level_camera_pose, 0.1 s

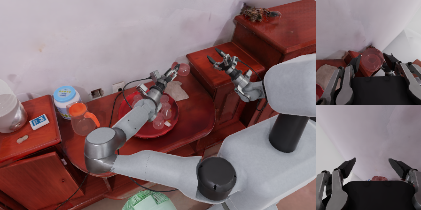R 278 698 958, -75 -46 48, -20 85 49, 95. L 87 737 883, 52 -10 85, 52 -75 -41, 65. Camera 1053, 0 76 65, 100 0 0
R569674490425454548480585549095 L522684471552490585552425459065

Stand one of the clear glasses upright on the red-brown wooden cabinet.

R570677490426456550481586548094 L532678479545472585533417455049
